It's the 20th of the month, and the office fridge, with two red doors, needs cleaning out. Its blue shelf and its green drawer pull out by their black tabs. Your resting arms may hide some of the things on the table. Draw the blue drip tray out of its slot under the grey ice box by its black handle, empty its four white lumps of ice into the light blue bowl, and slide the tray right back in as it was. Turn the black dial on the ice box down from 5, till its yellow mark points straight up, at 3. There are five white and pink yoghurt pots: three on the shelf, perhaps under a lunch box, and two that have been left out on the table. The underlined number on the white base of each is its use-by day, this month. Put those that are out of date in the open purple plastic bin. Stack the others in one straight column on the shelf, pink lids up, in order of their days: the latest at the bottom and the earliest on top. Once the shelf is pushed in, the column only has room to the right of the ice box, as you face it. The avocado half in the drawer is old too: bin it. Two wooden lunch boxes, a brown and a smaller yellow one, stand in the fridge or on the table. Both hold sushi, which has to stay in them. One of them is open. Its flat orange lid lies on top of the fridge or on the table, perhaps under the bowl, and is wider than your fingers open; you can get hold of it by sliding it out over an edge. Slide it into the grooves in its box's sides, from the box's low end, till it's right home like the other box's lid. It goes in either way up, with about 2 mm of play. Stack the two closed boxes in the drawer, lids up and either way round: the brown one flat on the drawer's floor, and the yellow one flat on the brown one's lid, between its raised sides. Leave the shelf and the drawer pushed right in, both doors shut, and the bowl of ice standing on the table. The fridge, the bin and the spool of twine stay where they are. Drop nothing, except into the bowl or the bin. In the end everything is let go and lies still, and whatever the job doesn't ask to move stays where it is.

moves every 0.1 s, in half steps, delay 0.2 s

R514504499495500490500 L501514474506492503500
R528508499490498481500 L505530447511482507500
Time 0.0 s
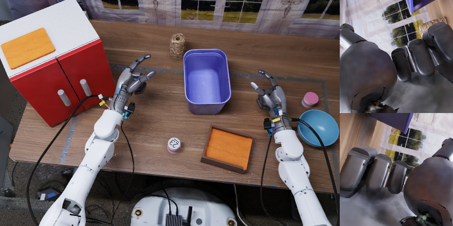C564 R580740403417489555455453424095e606718257 L487727408594480527483541590094e430719271

R536506498490498477500 L510542437509482505500
R536506498492500477500 L512542435509482505491
R534506497491498475500 L510538435511480507491
R532508497490498477500 L510538437511482507500
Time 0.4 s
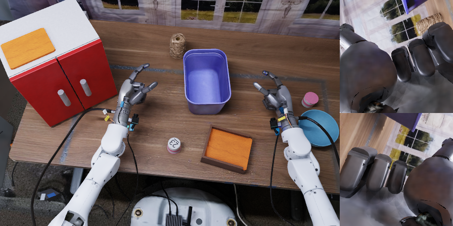C564 R586742403416505555449455427095e611715256 L487733397591482538469532589089e432722263

R536506498489498475495 L502536436509482507500
R540506498489498471495 L493534432507478509500
R532500501492500479500 L495526446505484508500
R532502501490498477500 L487516449501484510492
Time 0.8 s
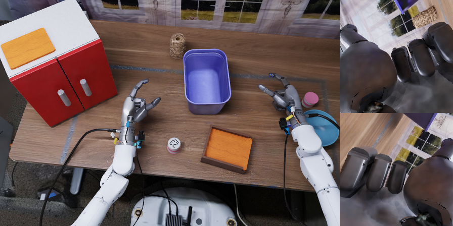C564 R593745402418525552442458430091e618710255 L487740385585485550453522586085e435724253

R538508498487496469500 L470508443502478516492
R530498501492498479500 L480506458501486510500
R526498501492498481500 L472500463497486510500
R534510499487498473500 L457492456496480517500
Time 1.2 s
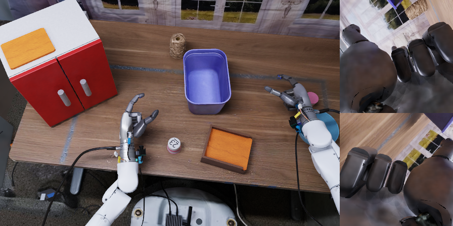C564 R600747402423542549436463432091e624704255 L484743375580491560442518580077e435724242

R528500501492498479500 L470496463495486511500
R524496504494498480500 L469490467493486511493
R532508499489498475500 L452482463492482517493
R528504499490498479500 L461484468495486513500e502486438
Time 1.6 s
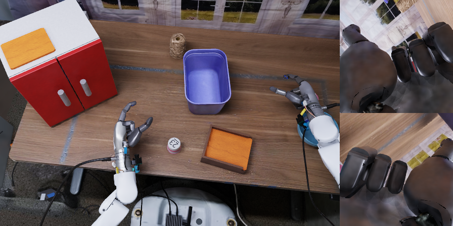C564 R606749401431556545432469434091e627700257 L477741368572501569432514572073e432722232

R526500501492498481495 L459480470493488513500e512486437
R530506501489496475495 L445478467487482515500
R530504501490498479500 L449476471491484515500
R528500503490498479500 L451474475491486513492
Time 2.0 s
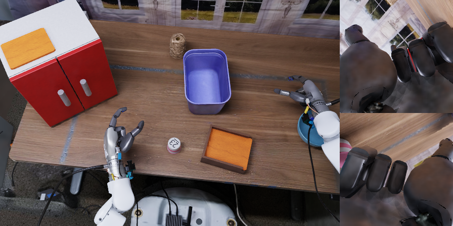C564 R613751400441571539428475435086e630696259 L467738361563514576423511562070e431718220

R532504501489498473500 L441474474488484517492e511478445
R528502501492498479500 L451476477491486515500e521484450
R526502501490498479500 L446478479489484513500
R536508500487498473500 L438478482487480515500
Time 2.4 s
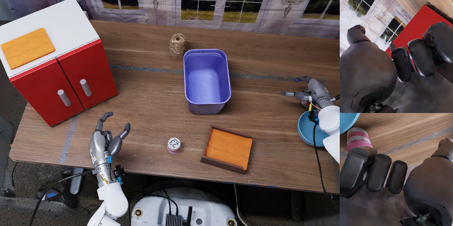C564 R619752400452581533425482436086e631692262 L457734356553525581416506554062e431713211

R528502501492498479500 L450476487491484511500
R528502501492498479495 L449480493491484511492
R538510498488498475495 L437482496487482515492e521504490
R530504501490498481500 L449482497491484511500e523506492
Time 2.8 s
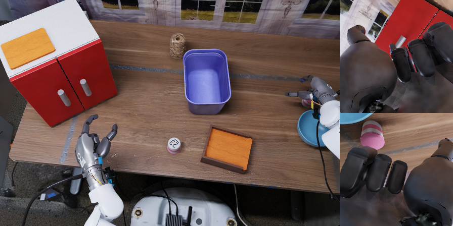C564 R625755400467591526424490436083e631689265 L446731354540537584409502542057e433712206

R532502503490500479500 L448484505491484509496
R538508500489500475500 L439486514489480511500
R528506501492498479500 L445480517493482509500
R524508500490498481500 L450486525493484507496
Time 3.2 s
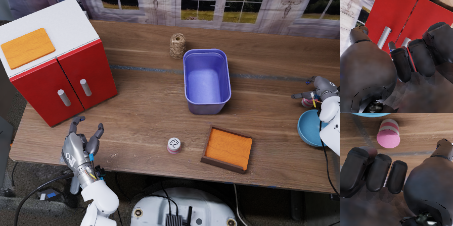C564 R633756400482597518423498436080e631687269 L434729354525548584405497530049e436714208

R528508501490500479500 L443492534491482507500
R528506501490500481500 L443488538493482507500
R516504500493498489500 L465490528496490504500
R516502502495500490500 L470494523496492504495
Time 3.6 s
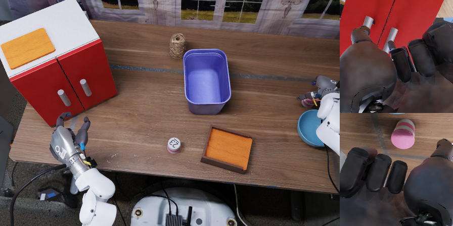C564 R638758399496599511424505435080e630686273 L423728359512554583402494518045e436718217

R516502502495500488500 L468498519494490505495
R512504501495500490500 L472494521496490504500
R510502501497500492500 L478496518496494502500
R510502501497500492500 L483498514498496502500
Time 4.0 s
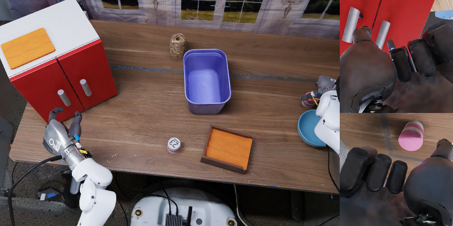C564 R641759399503600508425508434080e629685275 L417727363505557582401492512039e436721224

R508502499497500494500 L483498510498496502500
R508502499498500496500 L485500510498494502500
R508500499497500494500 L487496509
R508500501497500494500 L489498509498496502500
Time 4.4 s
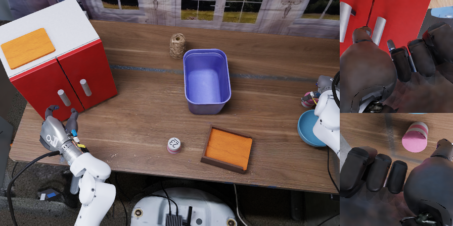C564 R643760399507600506425510434080e629685276 L414727365502559581401491509039e436722229

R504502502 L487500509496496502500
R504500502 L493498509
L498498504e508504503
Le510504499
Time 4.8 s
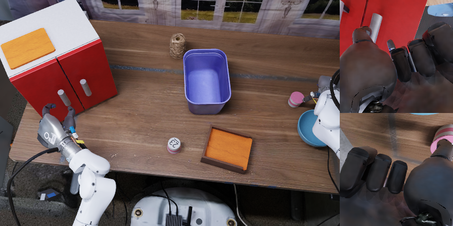C564 R644760399510599505425511434080e628685277 L412727367499560580401490507039e436723232

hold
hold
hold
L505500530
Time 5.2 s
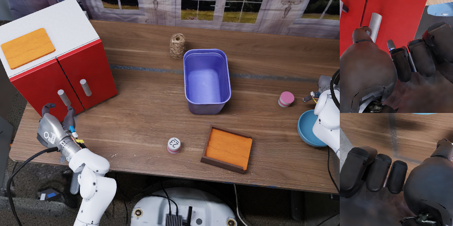C564 R644760399510599505425511434080e628685277 L411727367499560580401490507039e436724233

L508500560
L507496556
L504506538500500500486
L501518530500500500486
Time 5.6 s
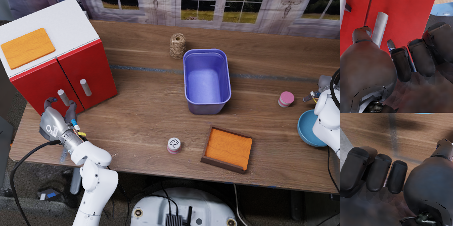C564 R644760399510599505425511434080e628685277 L412727375499560580401490507039e437725239

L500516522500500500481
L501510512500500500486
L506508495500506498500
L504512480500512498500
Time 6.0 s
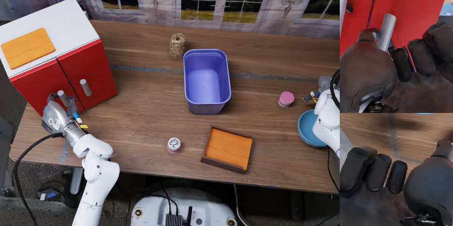C564 R644760399510599505425511434080e628685277 L412729379499559580401489507011e437725242

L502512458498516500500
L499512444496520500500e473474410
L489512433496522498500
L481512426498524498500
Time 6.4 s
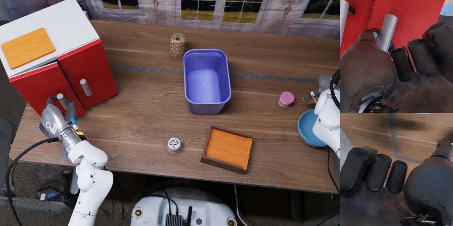C564 R644760399510599505425511434080e628685277 L412729373507559581402489517011e433721232

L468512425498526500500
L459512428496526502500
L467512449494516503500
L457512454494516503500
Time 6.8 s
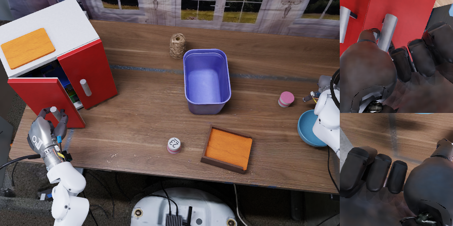C564 R644760399510599505425511434080e628685277 L408729360523558578407490535011e427712213

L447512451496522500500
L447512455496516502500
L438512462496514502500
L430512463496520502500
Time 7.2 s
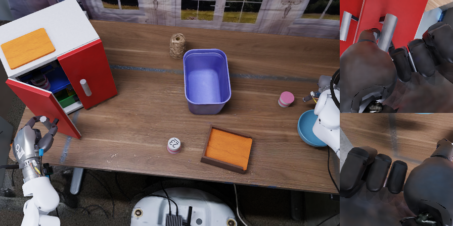C564 R644760399510599505425511434080e628685277 L401729353534558574413489548010e421702203

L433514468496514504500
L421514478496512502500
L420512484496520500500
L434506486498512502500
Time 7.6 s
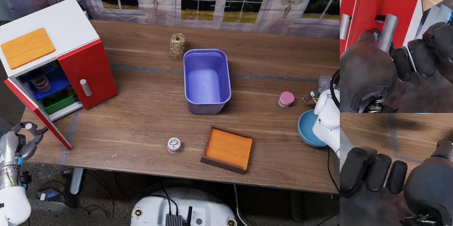C564 R644760399510599505425511434080e628685277 L392730348545559568421490560008e416696203

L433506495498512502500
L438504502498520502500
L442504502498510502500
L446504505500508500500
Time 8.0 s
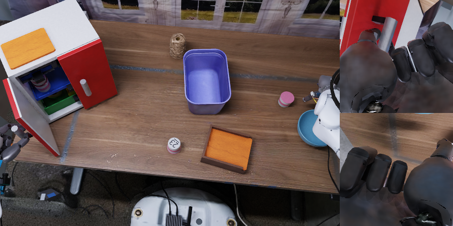C564 R644760399510599505426511434080e628685277 L381730347554560560431490572008e409694210

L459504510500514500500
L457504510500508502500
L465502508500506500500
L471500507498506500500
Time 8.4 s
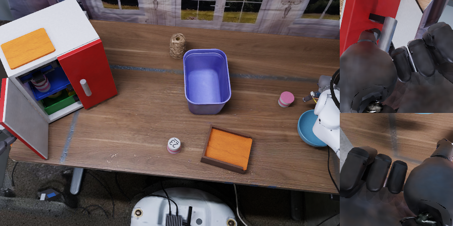C564 R644760399510599505426511434080e628685277 L372730349557560556437489577008e403694221

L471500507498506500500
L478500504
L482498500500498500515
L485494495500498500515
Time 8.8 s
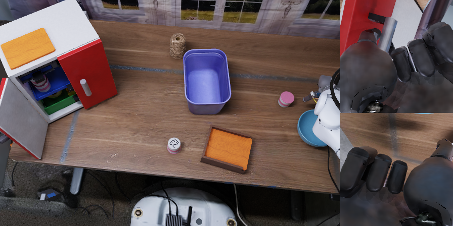C564 R644760399510599505426511434080e628685277 L369730350561560552441490580008e401694229

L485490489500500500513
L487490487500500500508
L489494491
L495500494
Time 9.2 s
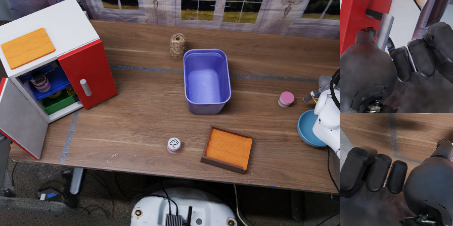C564 R644760399510599505426511434080e628685277 L366728349560559553440490579025e400693230

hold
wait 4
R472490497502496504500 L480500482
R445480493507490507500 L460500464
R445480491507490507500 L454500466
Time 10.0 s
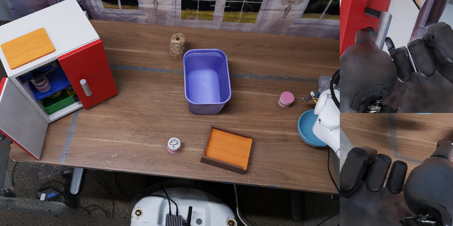C564 R642759399509599506426511434080e629685276 L365728346561560553441490580026e400693230

R459492494505494506500 L478502456500494504500
R462498498504494504500 L498500440503492506500
R462500498504494502500 L507504429502492504500
R456514498504496502500 L511502431502492504505
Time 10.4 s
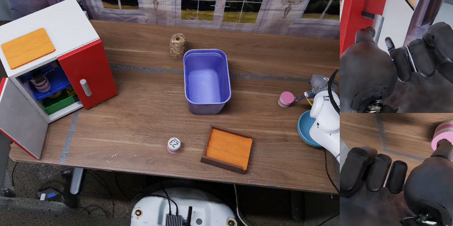C564 R632756399504599510430510429080e630685274 L360728337558560555438488578026e401692226

R448526501504498504500 L517500430503490506505
R440534500503498506500 L517500432503490506500
R464522498 L533504443502492502500
R489510495 L548508453502490496500
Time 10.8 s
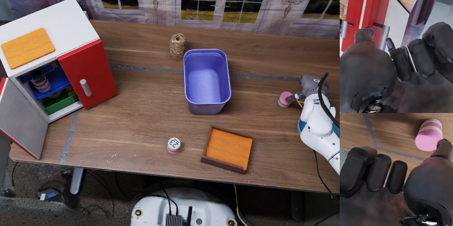C564 R623759400502599513431511428080e629688273 L362729323552561560433484573030e407691210

L564516472503492490505
L571520489503494488505
L550514501501496492500
L549514509501496490500
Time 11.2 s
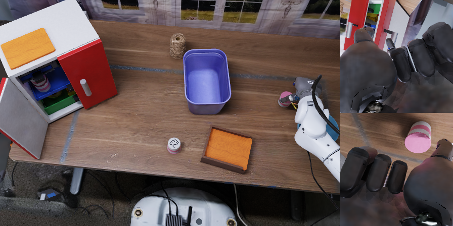C564 R621760399501599513431510428080e628689274 L373732316551557565428487568033e417692198

L558518516503496486500
L560522514501498486500
L558520520503498486505
L563520526502496484505
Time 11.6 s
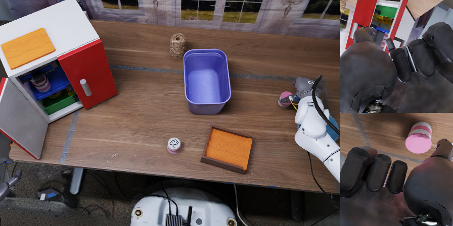C564 R621760399501599513431511428080e628689274 L383735318553553566425493566034e423694194

L569524529502496482500
L568520534502498482500
L566522538502498482500
L562520538502498482500
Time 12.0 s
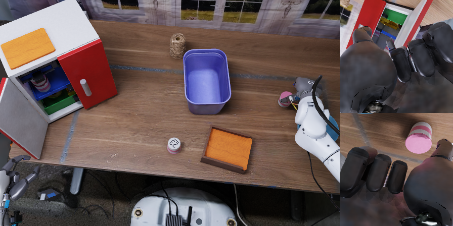C564 R621760399501599513431511428080e628689274 L395740323557546568423501564037e429698193

L560518542500496482500
L557516549500496482500
L553514545502498482500
L547512550500498482506
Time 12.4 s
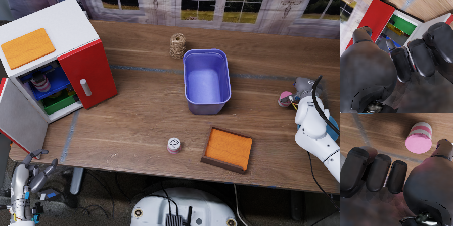C564 R621760399501599513431511428080e628689274 L406744331560538570422511562037e433703195

L544514556498496480506
L541506552500496484500
L534506557500498484500
L527506568498498480500
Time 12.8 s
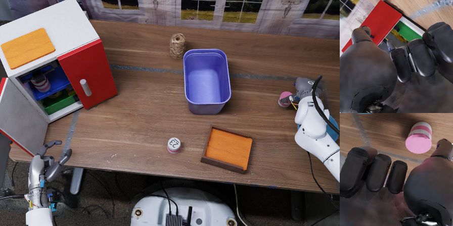C564 R621760399501599513431511428080e628689274 L414747341563531571423521560042e435708200

L524504564498498482500
L517498567499498486505
L509498573496498484505
L508496578496498484500
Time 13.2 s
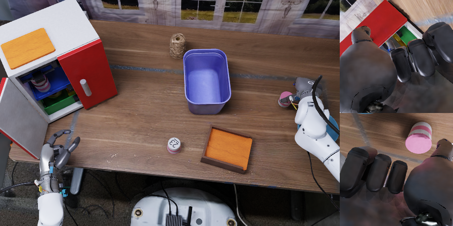C564 R621760399501599513431511428080e628689274 L418749353565525572424531557044e436714208

L508498578494498484500
L506498578494498484500
L504494578496498484500
L503496550499498490500
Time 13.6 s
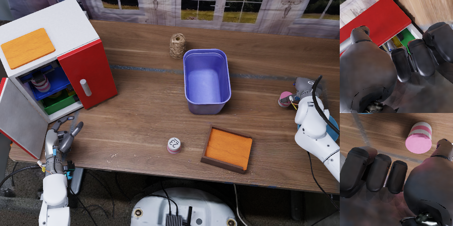C564 R621760399501599513431511428080e628689274 L418749368566521572428542554046e435719219

L497496549499500492500
L490502561497500492500
L491496555
L485496552500498498500
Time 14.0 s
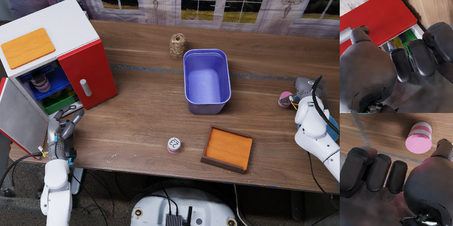C564 R621760399501599513431511428080e628689274 L417749379567517572430548553046e434722229

L475502557
L499498550e486500546
L527498533e497502526
L544504520
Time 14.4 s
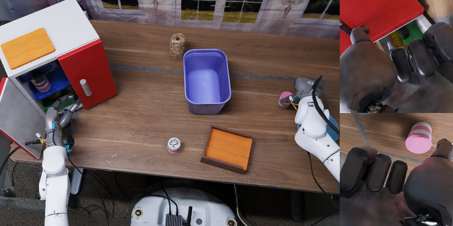C564 R621760399501599513431511428080e628689274 L414748389566517573430548552046e433723238

L542500516
L537496492502504500500
L537498470502508500500
L542502454500510502500
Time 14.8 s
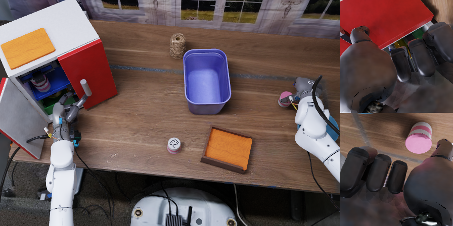C564 R621760399501599513431511428080e628689274 L421749391567517573430548553046e433723239

L545502449500512502500
L555502450502514502500
L562504454502512502500
L543504472500508502500
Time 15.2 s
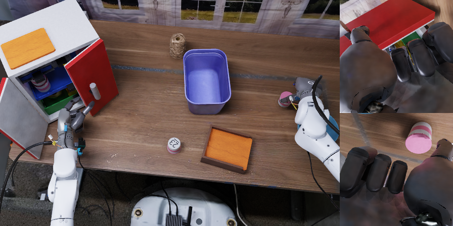C564 R621760399501599513431511428080e628689274 L429749382572517568434546559046e433722232

L548504477500508502500
L560500476502512502500
L554500481502510500500
L557502488502510502500
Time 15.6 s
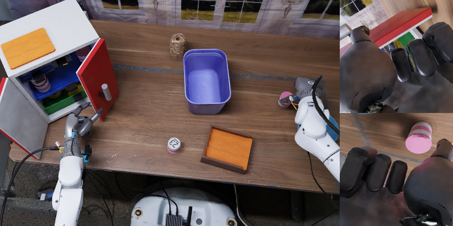C564 R621760399501599513431511428080e628689274 L439749376575518563437545563046e434721227

L569502491502512502500
L560500492502510500500
L560500502502510500500
L569500509502512502500
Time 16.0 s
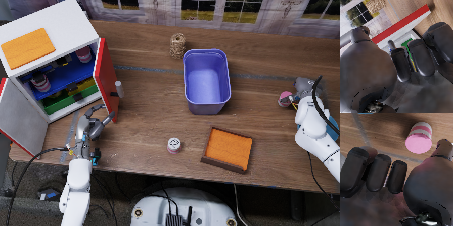C564 R621760399501599513431511428080e628689274 L449749374579517558441543568046e435721226

L555500509502510502500
L550500515502510502500
L550500521502510502500
L544498520502510500500
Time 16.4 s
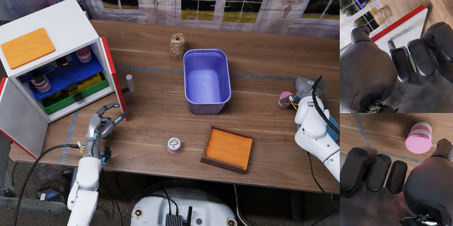C564 R621760399501599513431511428080e628689274 L459750376582518554444541572046e436722228

L536498519502508500500
L532498521502508502500
L530498521502506502500
L524498518500506500500
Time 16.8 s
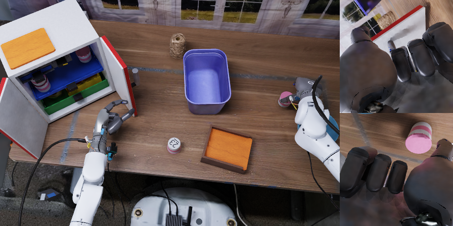C564 R621760399501599513431511428080e628689274 L466750380585518549448540575046e436724232

L519498514
L517498512502504500500
L515498513
L515498513500504502500
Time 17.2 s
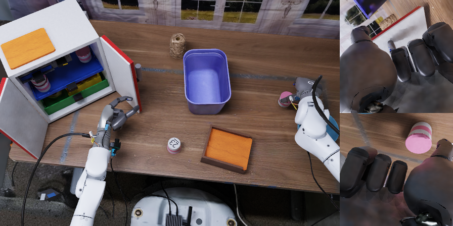C564 R621760399501599513431511428080e628689274 L469750383586518547450540577046e436724236

L515498513e494500519
L513498511502504500500
L509498505
L506498503
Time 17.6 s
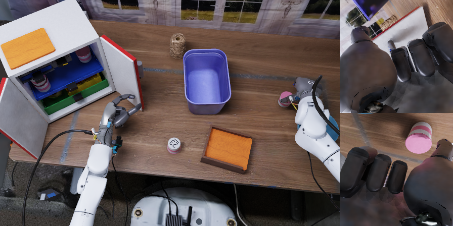C564 R621760399501599513431511428080e628689274 L471750385587519546451539578046e436724239

L504498502
L504498502
L504498502
L504498502
L504498500
L504498500
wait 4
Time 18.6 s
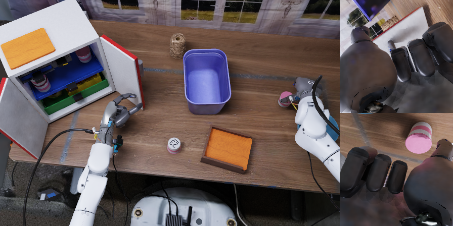C564 R621760399501599513431511428080e627690274 L472750385588518545452539578046e436724239

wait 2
R500520504
R503538506
R502554502
R502558500
R500546500
R498532500
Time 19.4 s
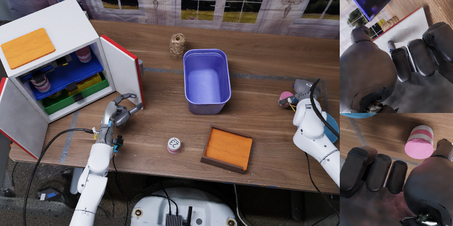C564 R622768401502599514431511428080e625692275 L472750385588518545452539578046e436724239

R498516500500498500460
R498508500500498500460
R498504498500500500460
R500504498500500500460
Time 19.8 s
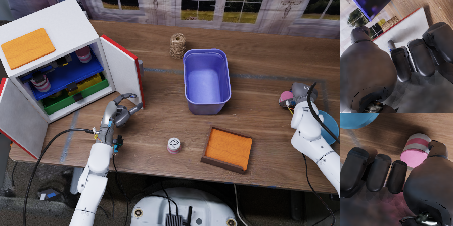C564 R622772401501599514432511428048e624694275 L472750385588518545452539579046e436724239

R500504498500500500460
R498504498498500500460
R496474498
R494442499
